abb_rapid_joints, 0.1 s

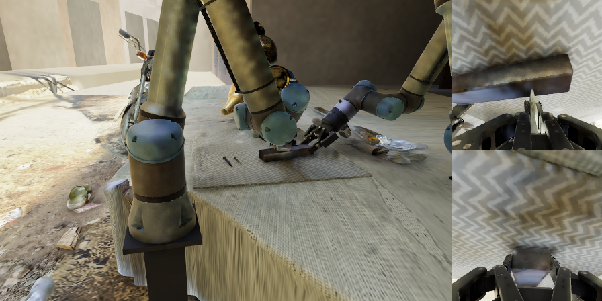R joints 104 -71 138 -168 -43 -75, 321 -49 47, -7 74 -67, -100 -9 0, 57. L joints -1 -77 142 -167 -40 -75, 333 79 77, 77 -13 -62, 17 98 0, 11. Camera -588 450 369, 93 -20 -31, -21 -98 0
T_ROB_R: MoveAbsJ [104.4,-71.3,138.3,-167.9,-42.8,-75.2], vmax, fine, tool0;
T_ROB_R: g_MoveTo 57.4;
T_ROB_L: MoveAbsJ [-0.9,-76.8,142.2,-167.4,-39.9,-74.6], vmax, fine, tool0;
T_ROB_L: g_MoveTo 10.6;

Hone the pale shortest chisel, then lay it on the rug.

T_ROB_R: g_MoveTo 17.5;
T_ROB_L: MoveAbsJ [-1.3,-80.8,143.8,-164.6,-39.8,-75.2], vmax, fine, tool0;
T_ROB_L: g_MoveTo 0.0;
